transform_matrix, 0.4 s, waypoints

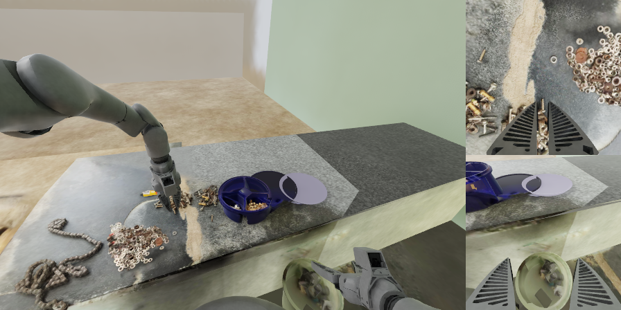R 352 -297 11, 71 1 -71, 1 -100 0, 119. L 567 271 39, 1 0 -100, -47 88 0, 19. Base. Camera 39 24 638, 84 0 -55, 0 -100 0
right matrix: 0.708 0.005 0.707 0.352 0.002 -1.000 0.006 -0.297 0.707 -0.003 -0.708 0.011; gripper: 0.119
left matrix: -0.880 -0.474 0.007 0.567 -0.474 0.881 0.001 0.271 -0.006 -0.003 -1.000 0.039; gripper: 0.019
base: 0.000 0.000 0.000

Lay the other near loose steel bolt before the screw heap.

right matrix: 0.709 0.005 0.705 0.352 0.003 -1.000 0.004 -0.297 0.705 -0.001 -0.709 0.011
left matrix: -0.883 -0.470 0.001 0.565 -0.470 0.883 -0.001 0.269 -0.001 -0.002 -1.000 0.021
base: 0.000 0.000 0.001
